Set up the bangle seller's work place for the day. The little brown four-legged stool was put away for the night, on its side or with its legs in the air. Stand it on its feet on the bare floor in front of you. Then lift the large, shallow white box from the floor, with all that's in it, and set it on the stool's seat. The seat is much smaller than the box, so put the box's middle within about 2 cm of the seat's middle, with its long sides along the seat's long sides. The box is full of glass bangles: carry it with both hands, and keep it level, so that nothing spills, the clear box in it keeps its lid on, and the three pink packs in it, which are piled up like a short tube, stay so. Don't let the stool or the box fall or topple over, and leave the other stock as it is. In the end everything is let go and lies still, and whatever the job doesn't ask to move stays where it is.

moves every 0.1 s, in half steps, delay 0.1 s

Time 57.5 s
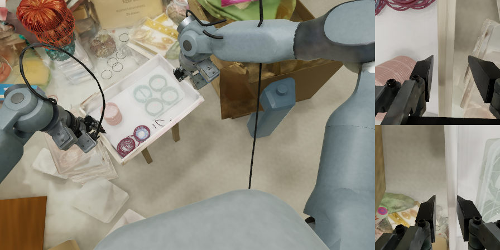C568 R492708377482596522423500436022e575591324 L427708322524596513426527439039e370626233

R500428487 L508426494
R502414480e510426474 L509414490
R506414473e514418467 L514414479
R516422467 L517422470e492458479
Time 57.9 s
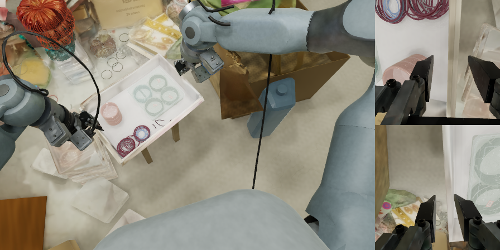C568 R494691374481596522423500437022e578582320 L429691319524596513426527439039e369621231

R512458472 L512454479e494468484
R501486484 L504484493
R496504486 L503502497
R495504488
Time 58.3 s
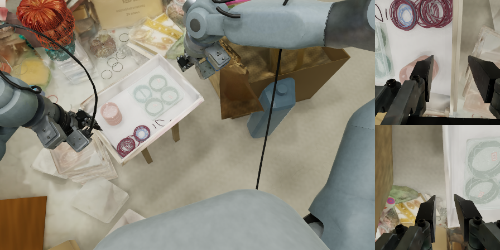C568 R495688372481596523423500436023e580577318 L430688317524596514426527439039e368618230

R495502490
R496500493
R497500495
R499500498
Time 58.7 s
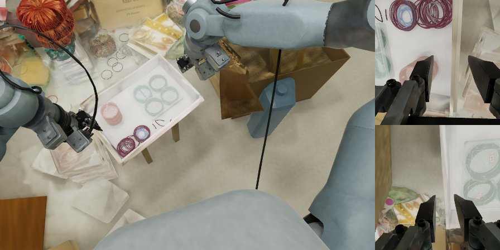C568 R495688371481596522423499436023e580577318 L430688317524596514425527439039e368618230

hold
hold
hold
hold
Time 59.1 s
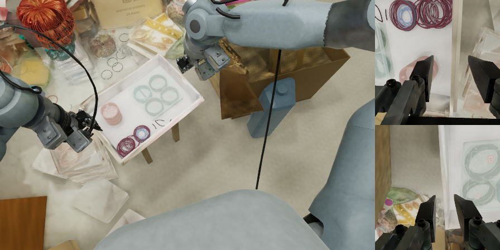C568 R495688371481596522423499436023e580577318 L430688317524596514425527439039e368618230

hold
hold
hold
hold
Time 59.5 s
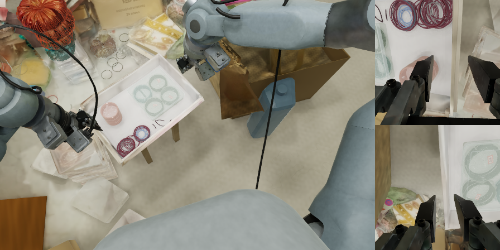C568 R495688371481596522423499436023e580577318 L430688317524596514425527439039e368618230

hold
hold
hold
hold
